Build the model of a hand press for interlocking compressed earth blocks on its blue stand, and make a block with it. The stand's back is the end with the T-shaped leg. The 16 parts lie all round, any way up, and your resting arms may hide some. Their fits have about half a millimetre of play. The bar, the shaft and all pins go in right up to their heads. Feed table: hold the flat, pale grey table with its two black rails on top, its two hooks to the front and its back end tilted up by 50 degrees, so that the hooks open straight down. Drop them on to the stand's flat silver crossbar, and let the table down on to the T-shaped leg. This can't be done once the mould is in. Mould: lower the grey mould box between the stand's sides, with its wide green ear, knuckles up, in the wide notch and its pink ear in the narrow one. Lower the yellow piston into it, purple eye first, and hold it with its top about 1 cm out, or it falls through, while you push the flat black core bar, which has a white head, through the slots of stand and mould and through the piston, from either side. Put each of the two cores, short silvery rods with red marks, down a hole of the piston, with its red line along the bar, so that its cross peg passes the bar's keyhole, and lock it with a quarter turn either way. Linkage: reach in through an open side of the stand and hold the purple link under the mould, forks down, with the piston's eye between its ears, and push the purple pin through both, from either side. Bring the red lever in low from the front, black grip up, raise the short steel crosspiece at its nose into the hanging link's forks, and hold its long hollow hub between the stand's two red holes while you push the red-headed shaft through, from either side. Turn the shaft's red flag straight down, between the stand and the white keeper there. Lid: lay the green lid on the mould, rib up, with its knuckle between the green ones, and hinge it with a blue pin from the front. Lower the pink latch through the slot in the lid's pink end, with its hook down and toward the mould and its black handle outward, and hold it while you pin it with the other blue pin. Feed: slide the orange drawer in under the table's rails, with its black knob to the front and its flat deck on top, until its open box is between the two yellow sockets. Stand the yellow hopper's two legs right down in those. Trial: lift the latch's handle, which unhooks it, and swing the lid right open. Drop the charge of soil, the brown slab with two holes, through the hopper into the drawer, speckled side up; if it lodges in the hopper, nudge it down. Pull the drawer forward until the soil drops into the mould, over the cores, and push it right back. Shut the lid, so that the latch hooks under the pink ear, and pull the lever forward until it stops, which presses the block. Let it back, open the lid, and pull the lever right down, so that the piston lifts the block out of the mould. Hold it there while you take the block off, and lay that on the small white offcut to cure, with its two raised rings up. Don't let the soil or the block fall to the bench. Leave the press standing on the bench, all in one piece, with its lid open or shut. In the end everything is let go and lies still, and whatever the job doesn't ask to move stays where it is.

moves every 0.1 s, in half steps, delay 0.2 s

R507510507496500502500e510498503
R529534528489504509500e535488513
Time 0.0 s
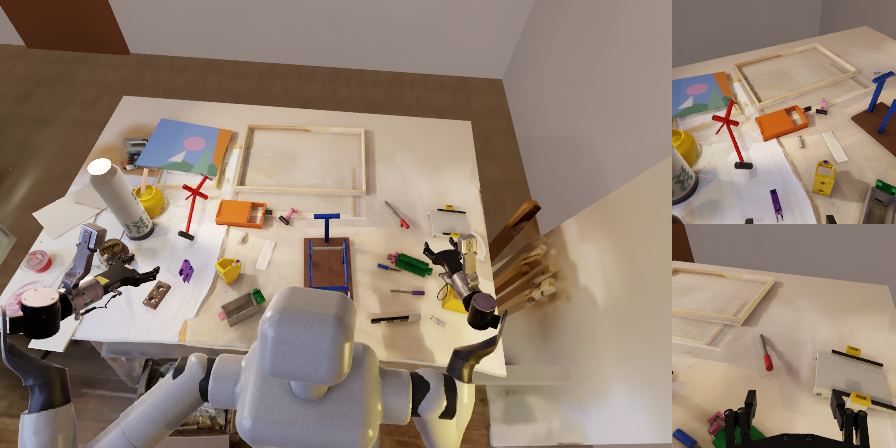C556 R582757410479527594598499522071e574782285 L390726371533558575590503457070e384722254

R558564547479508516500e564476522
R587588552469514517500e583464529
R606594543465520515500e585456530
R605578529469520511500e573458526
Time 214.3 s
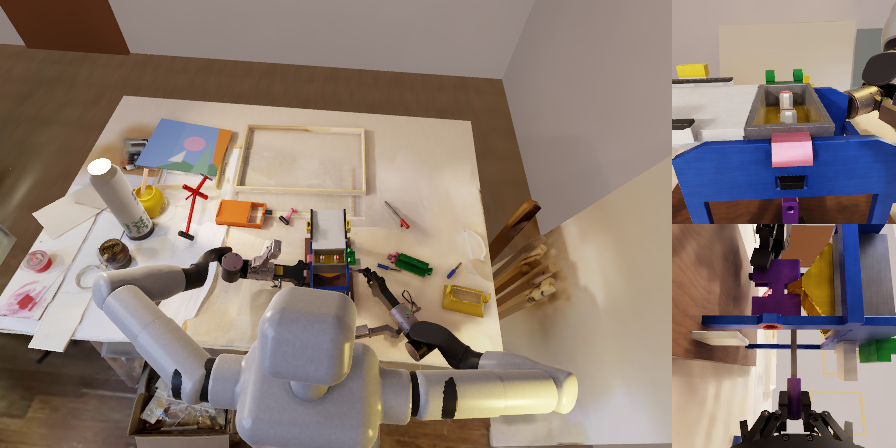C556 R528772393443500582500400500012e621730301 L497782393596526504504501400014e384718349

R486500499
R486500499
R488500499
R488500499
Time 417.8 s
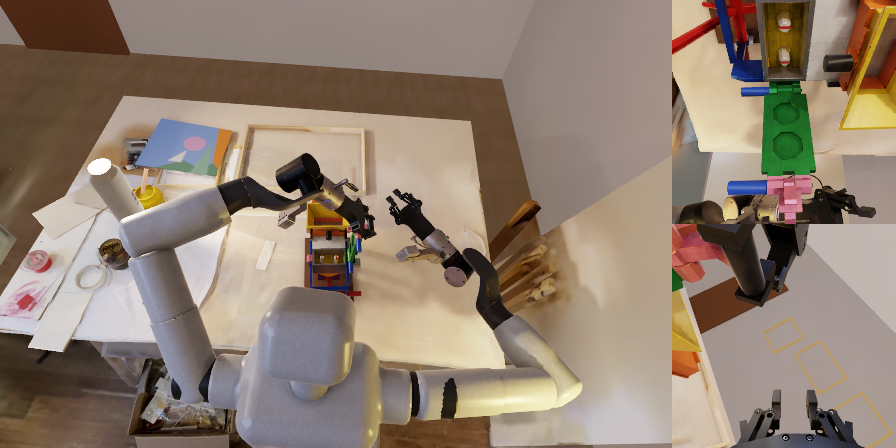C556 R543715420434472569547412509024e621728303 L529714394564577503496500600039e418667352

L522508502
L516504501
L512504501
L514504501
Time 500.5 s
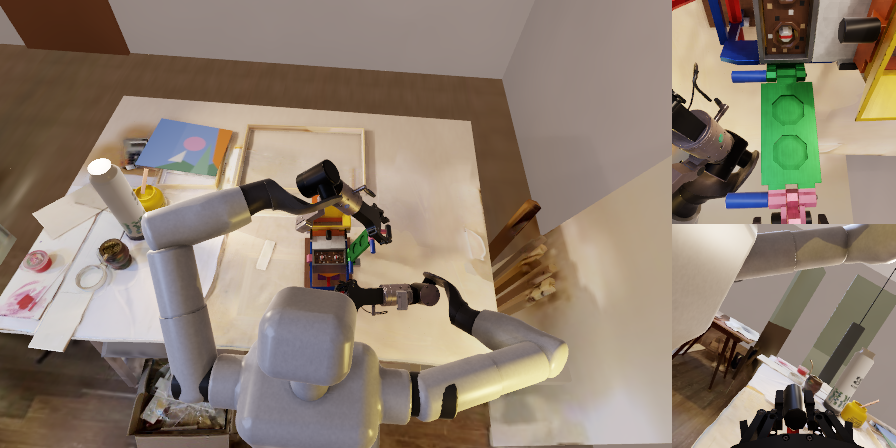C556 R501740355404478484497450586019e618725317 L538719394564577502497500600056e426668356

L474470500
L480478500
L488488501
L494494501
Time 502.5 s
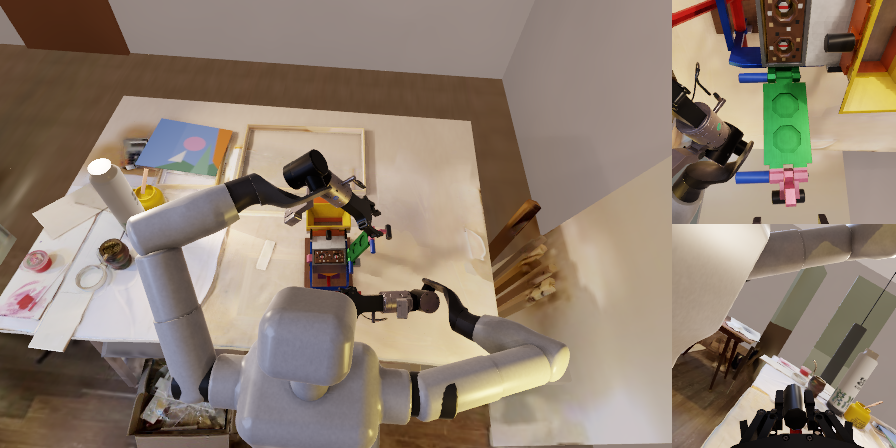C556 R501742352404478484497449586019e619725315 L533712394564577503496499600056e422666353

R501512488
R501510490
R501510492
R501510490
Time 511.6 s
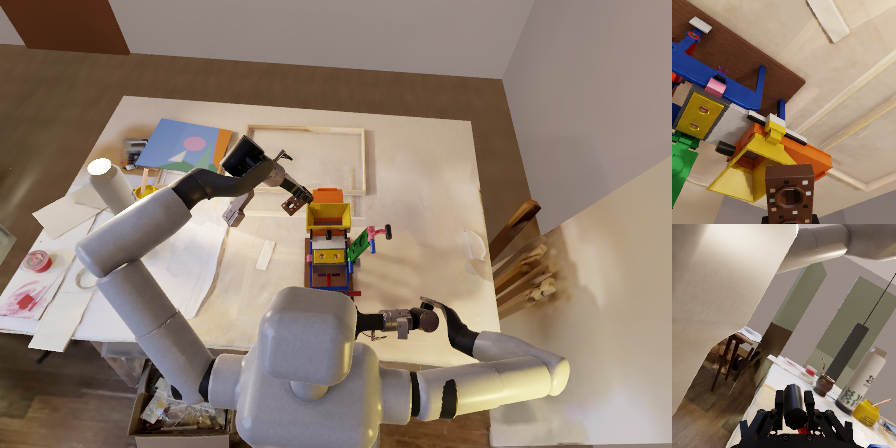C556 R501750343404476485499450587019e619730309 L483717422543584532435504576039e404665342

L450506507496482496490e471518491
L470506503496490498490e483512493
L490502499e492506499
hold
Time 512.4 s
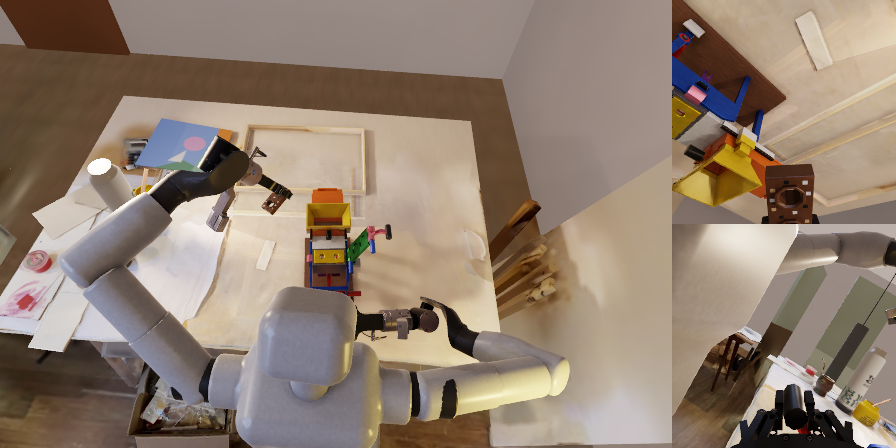C556 R501750343404476485499450587019e619730309 L470719425539585535424509564039e397669340

hold
L498510504e498504502
L495536514498494500490e499510510
L492572525496486502490e502520522
L486610527493480507490e503528532
L480640524487476509490e506538540
L471660513483472512490e506544544
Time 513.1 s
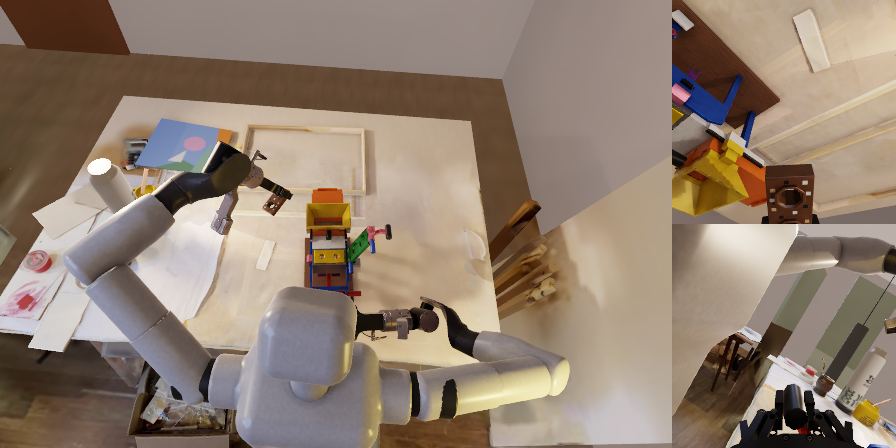C556 R501750343404476485499450587019e619730309 L469727429536585537419509558039e396672343

L462670499481470514490e506548542
L456670480479470516490e505550538
L451658466478470518490e505548534
L454636456480474518490e507542530
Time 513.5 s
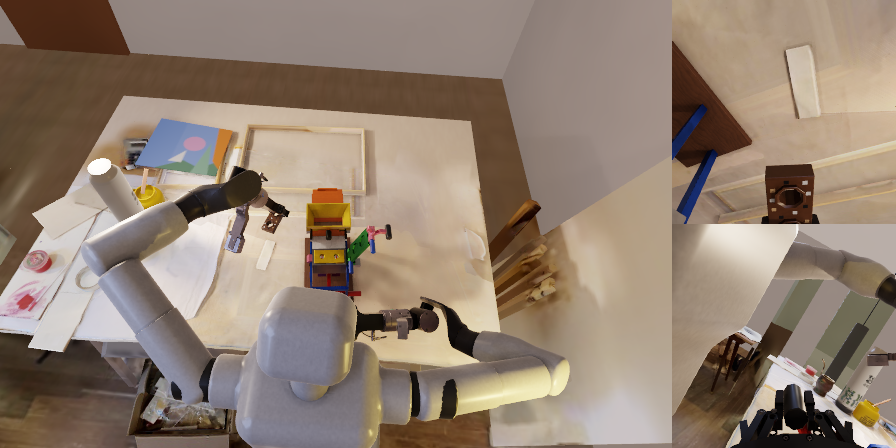C556 R501750343404476485499450587019e619730309 L462757432522591535408507538039e397681350

L462604459483480516490e506534522
L479564468489490511490e503522514
L495528484494498505490e503510508
L501508494
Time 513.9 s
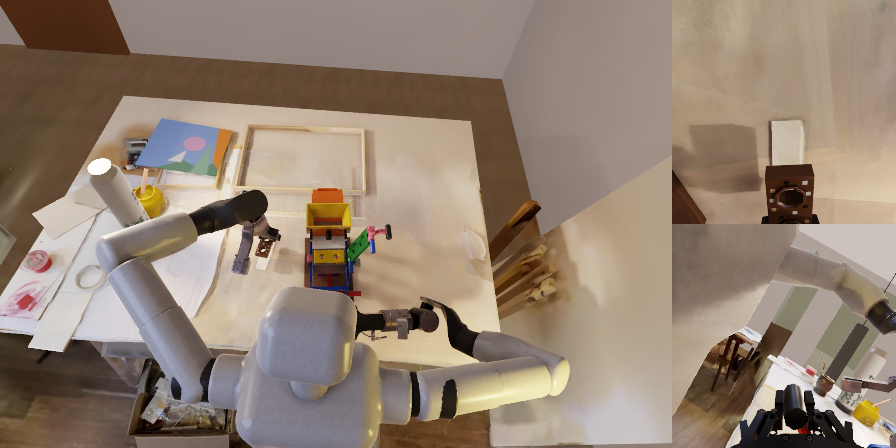C556 R501750343404476485499450587019e619730309 L453780425506596526402500521039e398688355

L504502498
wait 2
L502502500
L502506500
L502504500
L502506500502502500490e490518499
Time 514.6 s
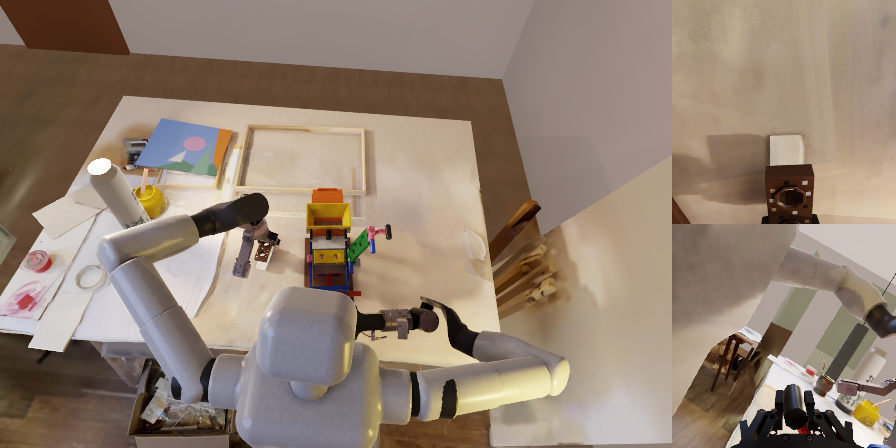C556 R501750343404476485499450587019e619730309 L452783424505597524402500521039e398690356

L500506500e486522499
L500510496
L502508496
L502506498502502500490
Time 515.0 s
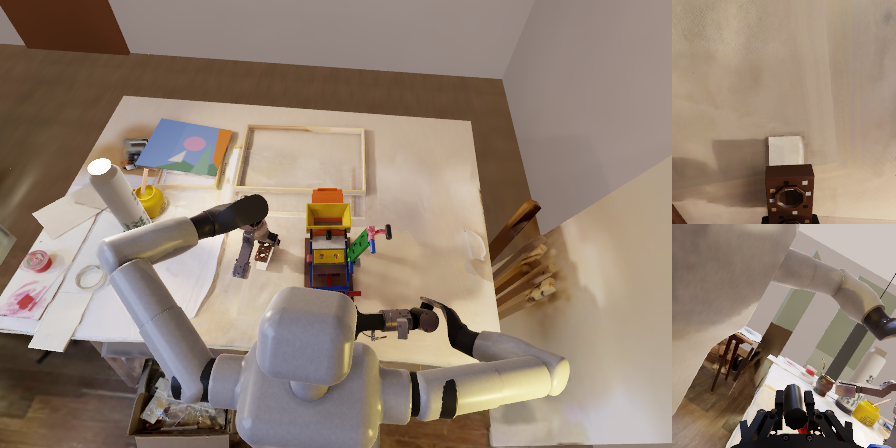C556 R501750343404476485499450587019e619730309 L452784424505597525402499521039e396692356

L502506498
L500508498
L500508498
L500508498
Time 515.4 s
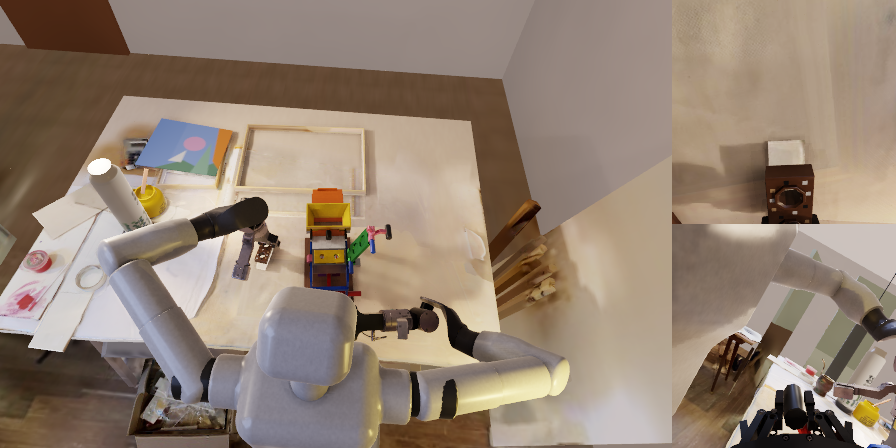C556 R501750343404476485499450587019e619730309 L452785424505597525402499522039e396693356

L500506498
L500508498e494512499
L500508498e494514499
L502510498
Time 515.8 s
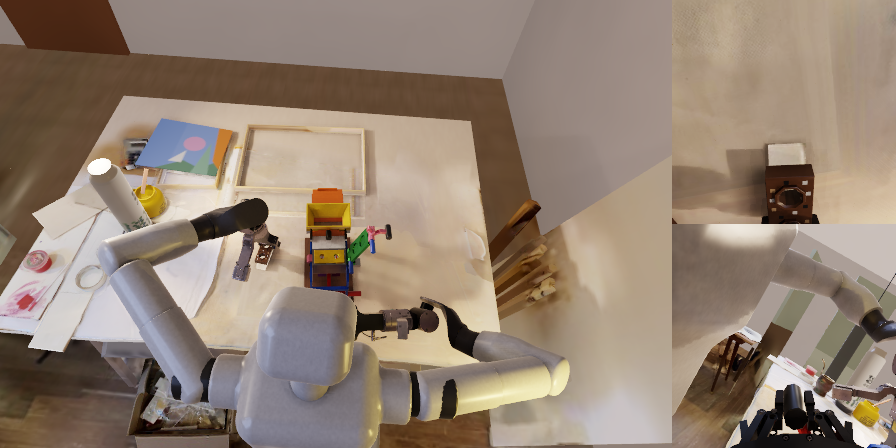C556 R501750343404476485499450587019e619730309 L452786424505597526402499522039e396694356

L502508498
L500506500
L500506500
L502508500
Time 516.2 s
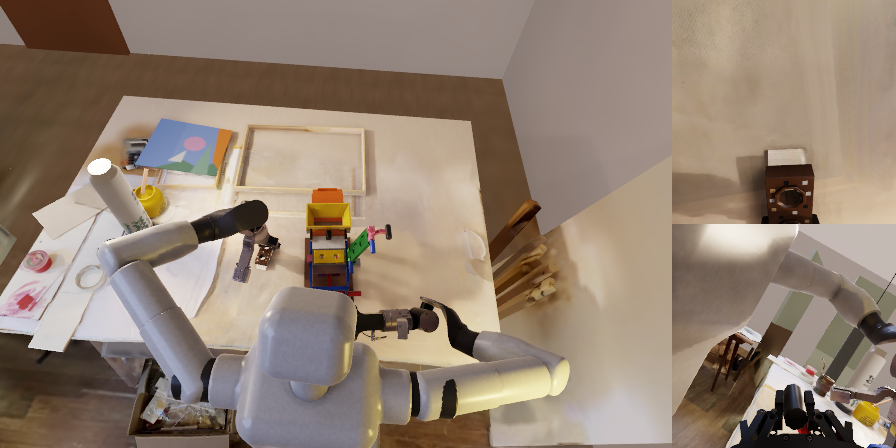C556 R501750343404476485499450587019e619730309 L452788424505597525402499522039e395695356

L500500500
hold
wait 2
L500500500500500500521
L500500500500500500521
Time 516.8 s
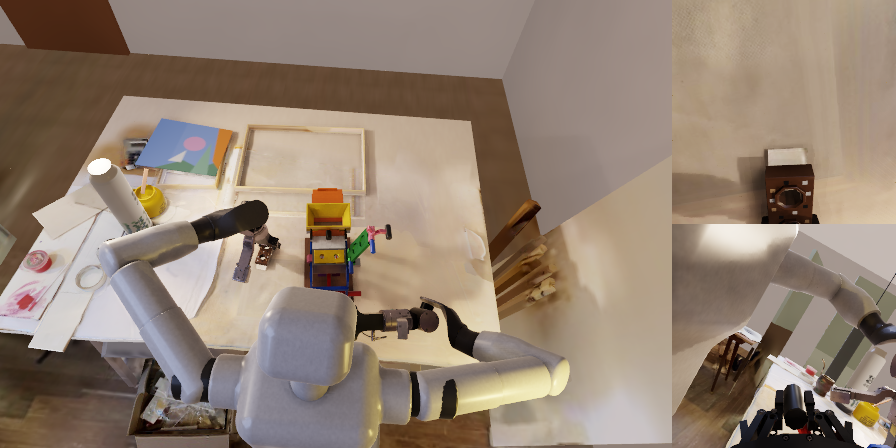C556 R501750343404476485499450587019e619730309 L452788424505597526403499522039e395696356

L500500500500500500518
L500500500500500500505
hold
hold
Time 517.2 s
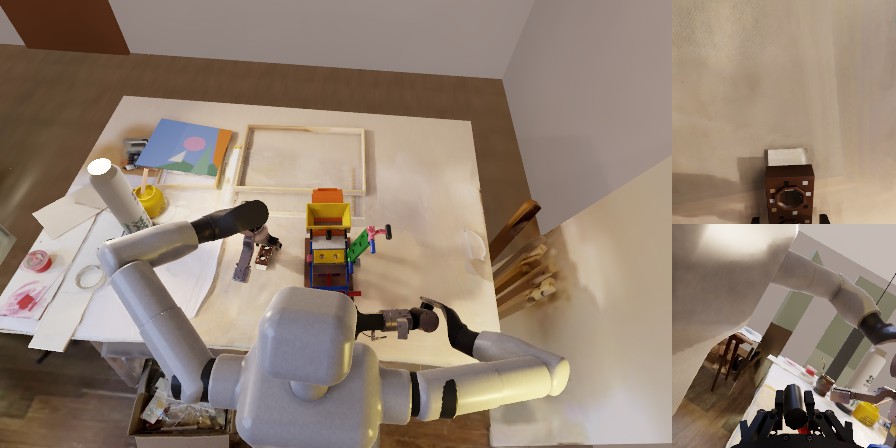C556 R501750343404476485499450587019e619730309 L452788424505597526403499522059e395695356

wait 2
L500498500
L500494498
L499482494
L497474492
L497458488
L497446486
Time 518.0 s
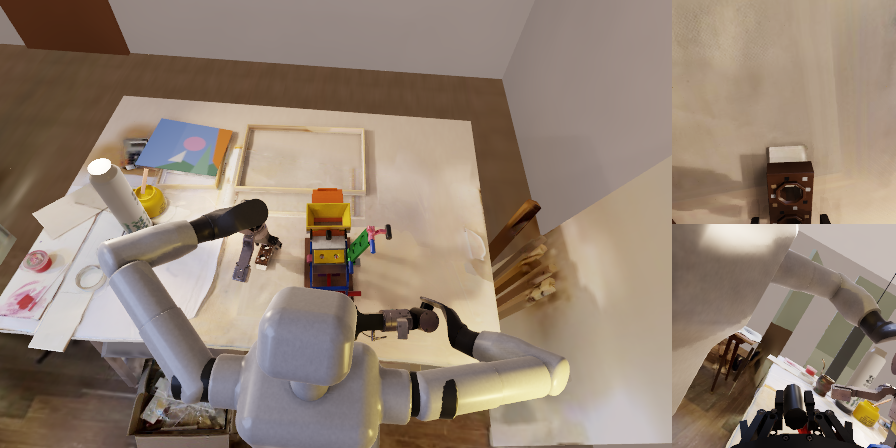C556 R501750343404476485499450587019e619730309 L452786423505597525402499522059e395694355

L499440486
L499442488
L499458492
L499472494
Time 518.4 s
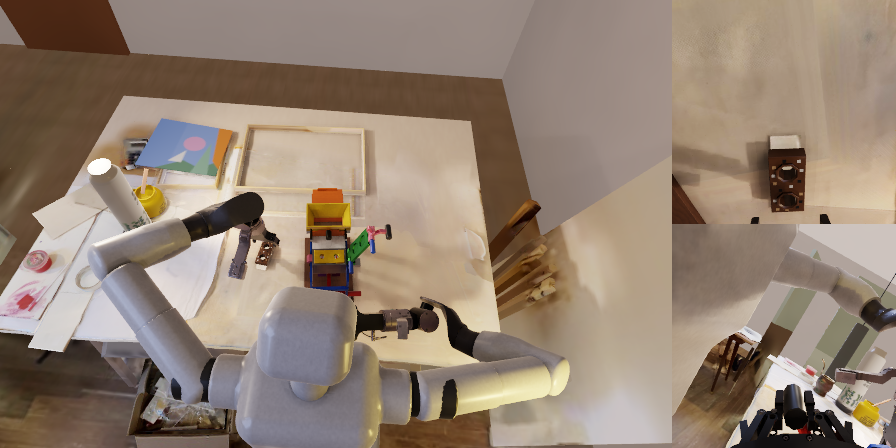C556 R501750343404476485499450587019e619730309 L452776420505597525402499522059e393690352

L500488496
L500494498
hold
hold
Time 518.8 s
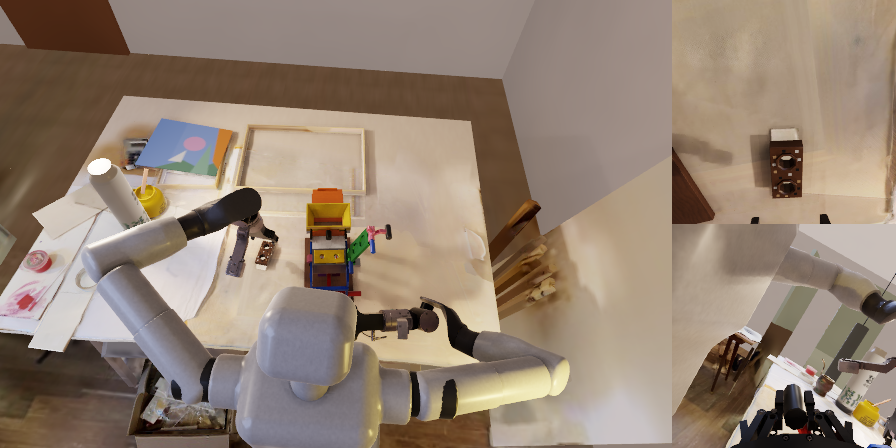C556 R501750343404476485499450587019e619730309 L451771419505597526402499522059e392688350

R500496504
R499490510502498496490
R500480520
R499470528
R499470532
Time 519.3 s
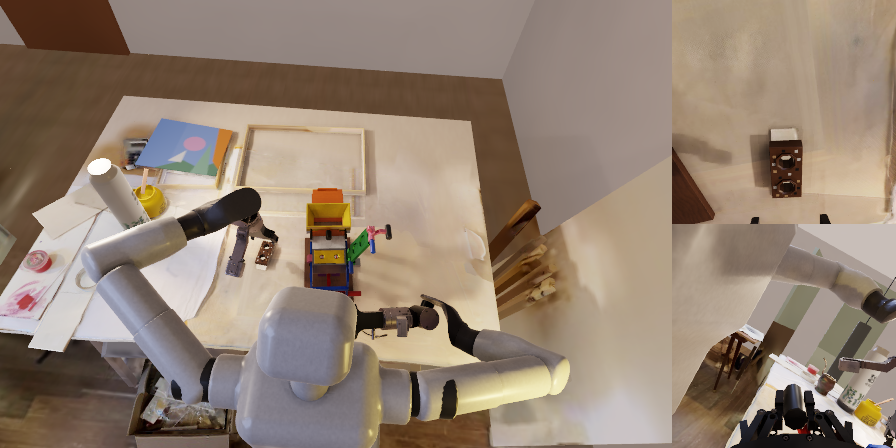C556 R501749343404478484497450587019e619730310 L451771419505597526402499522059e392688350

R499470534
R499472536
R497474536
R499482530
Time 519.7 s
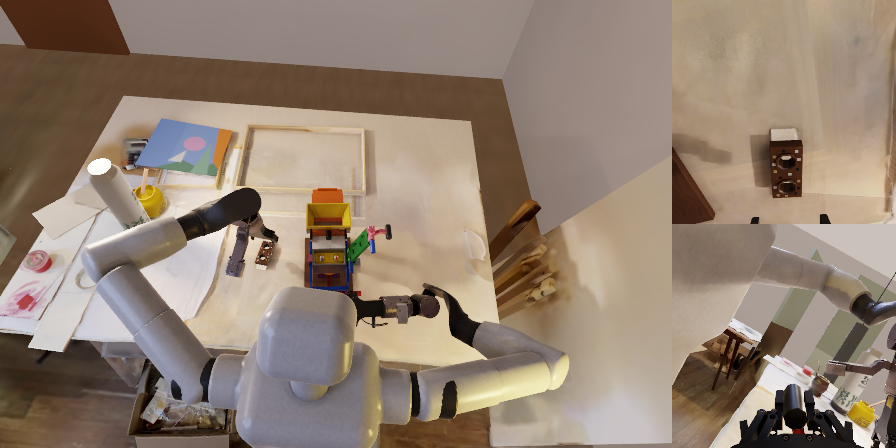C556 R501743350404478484497450587019e619729312 L451771419505597526402499522059e392688350

R500486522
R499494512
R500498504
hold
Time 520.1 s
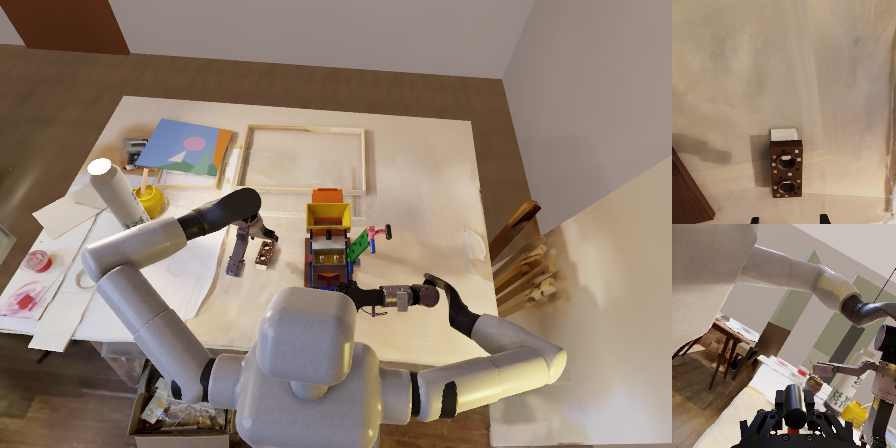C556 R501740355404478484497450586019e618728315 L451771419505597526402499522059e392688350

hold
R500500502500500498516
R500500502500500498516
R500496500500500500513
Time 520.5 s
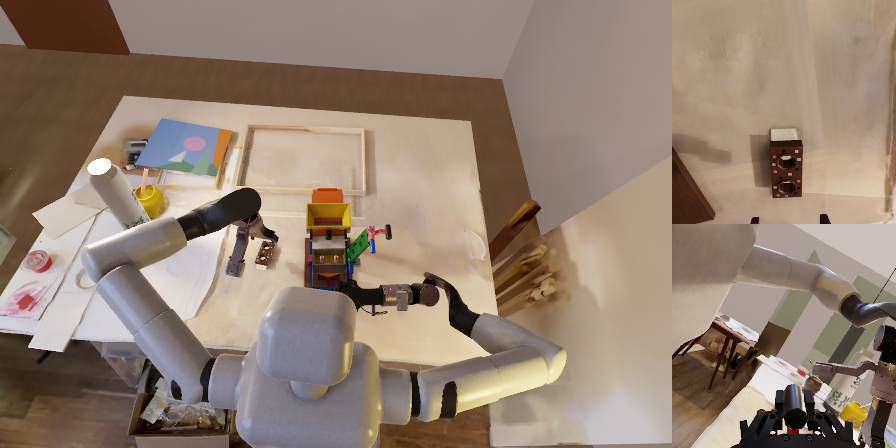C556 R501740355404478484497450586020e618728315 L451771419505597526402499522059e392688350

R500494500
R500494500
R500494498
R500494500
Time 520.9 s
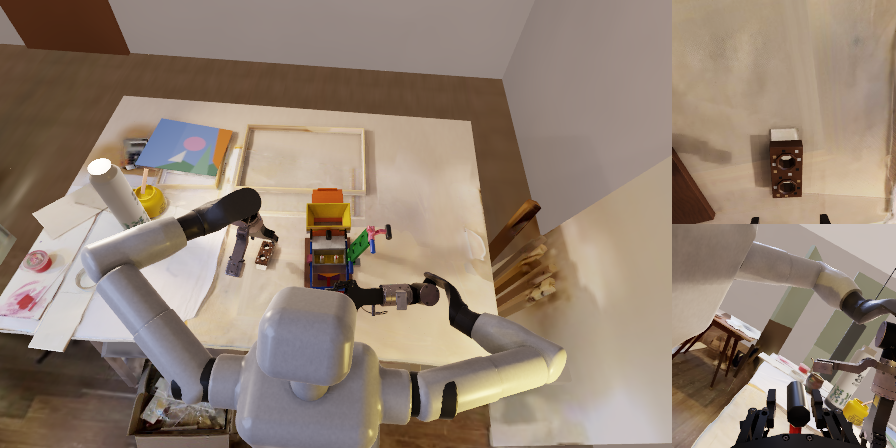C556 R501740356403479484496450587033e618728315 L451771419505597526402499522059e392688350

R504496500
R508496499
R518498502
R527500506
R539504509
R545504508
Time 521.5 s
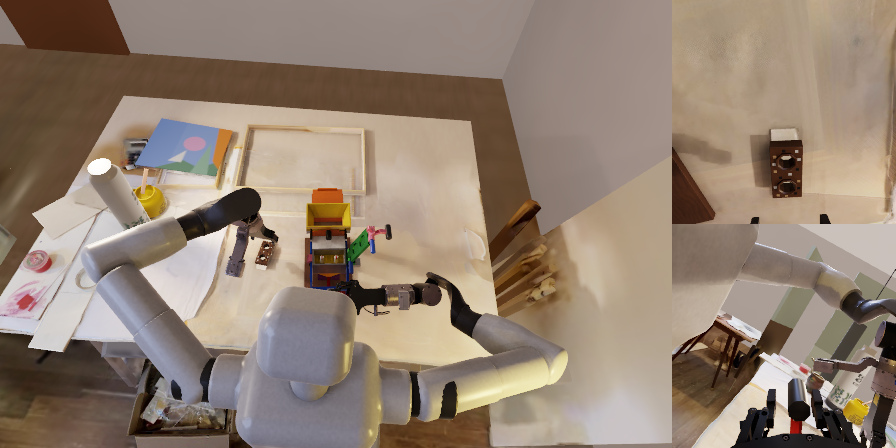C556 R503741356404479483496450587033e619728314 L451771419505597526402499522059e392688350

R537504509
R529502507
R527500506
R522500504
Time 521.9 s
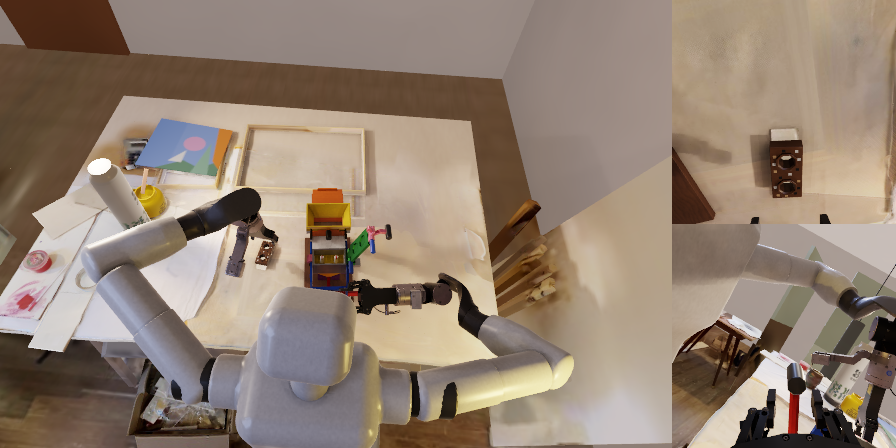C556 R510742357404479484496450587033e620726312 L451771419505597526402499522059e392688350

R518500504e501508488
R516498503e501508488
R512498503
R512498503
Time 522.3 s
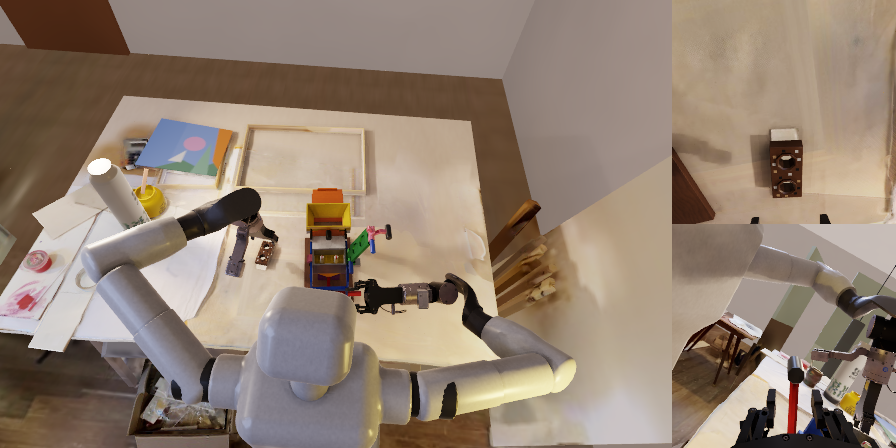C556 R514743358404480483496450586033e620726310 L451771419505597526402499522059e392688350

R514498503
R512498503
R506498501
R504496500
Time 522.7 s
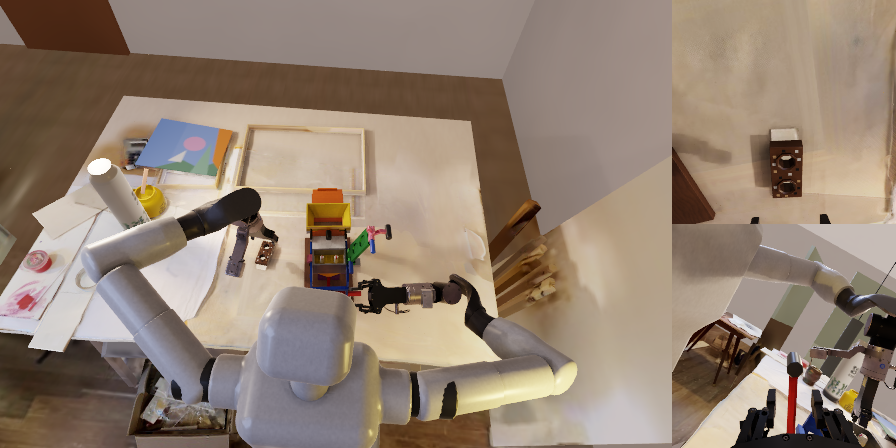C556 R517744358404479484496450587033e620727309 L451771419505597526402499522059e392688350

R502496500
R502496500
R500496500
R500496498
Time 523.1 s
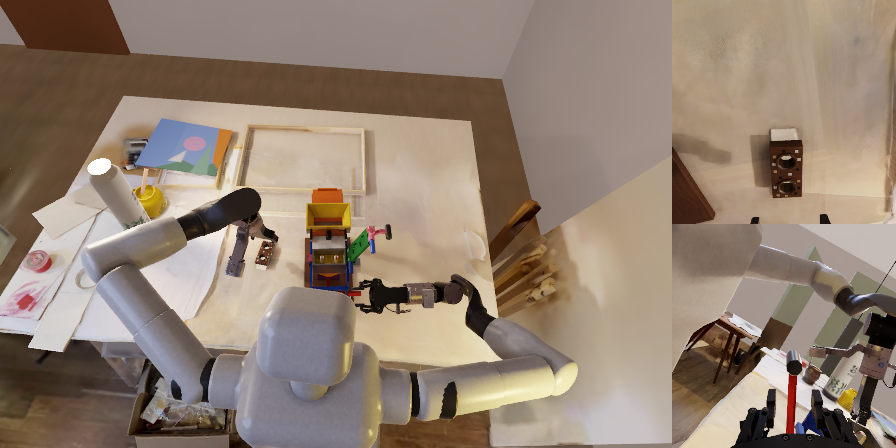C556 R517744359403480484496450587033e620726309 L451771419505597526402499522059e392688350

R500496498
R500496498
R500494498
R500494498
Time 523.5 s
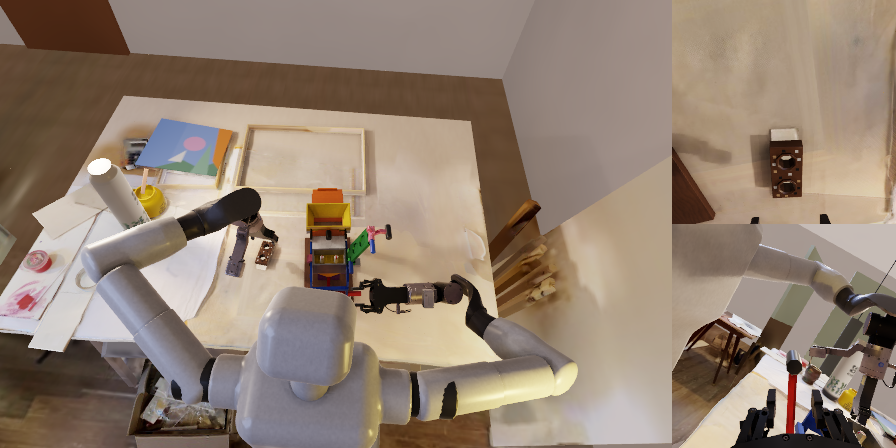C556 R517744359403479484496450587033e620726309 L451771419505597526402499522059e392688350

hold
hold
hold
hold
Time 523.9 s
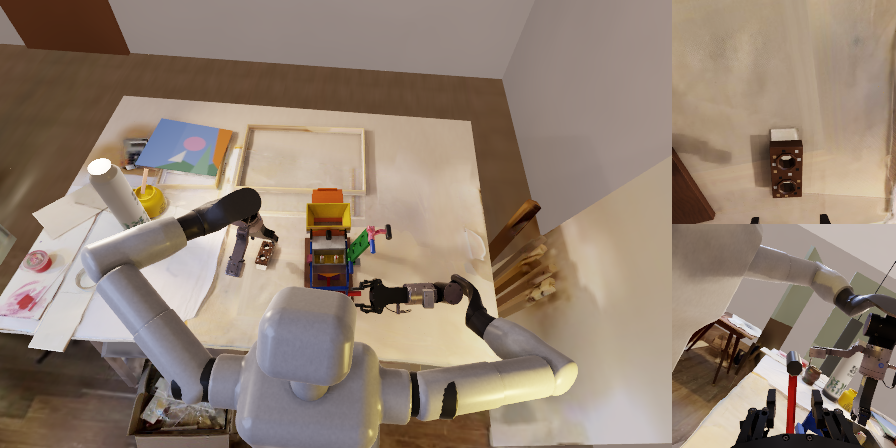C556 R517744358404479484496450587033e620726309 L451771419505597526402499522059e392688350

hold
hold
hold
hold
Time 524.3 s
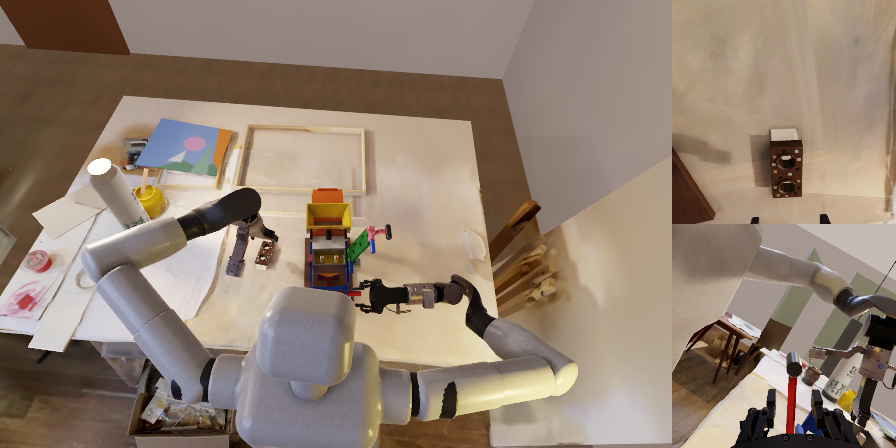C556 R517744358404479484496450587033e620726309 L451771419505597526402499522059e392688350

done
